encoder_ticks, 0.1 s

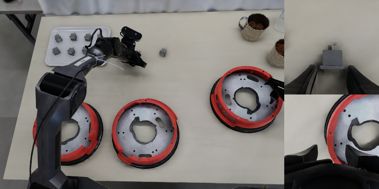R joints -16 97 -59 1 57 24, 284 -372 110, -2 0 -100, 64 77 -2, 54. L joints -17 134 -93 -15 30 28, 505 119 17, 37 -24 -90, -54 -84 0, 36. Camera 0 1 853, 38 8 -92, 6 -100 -7
1872,3151,1381,2057,2699,2326,54,1857,3573,986,1876,2389,2367,36

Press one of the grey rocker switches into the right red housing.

1872,3151,1381,2057,2699,2326,55,1860,3561,995,1874,2393,2372,36
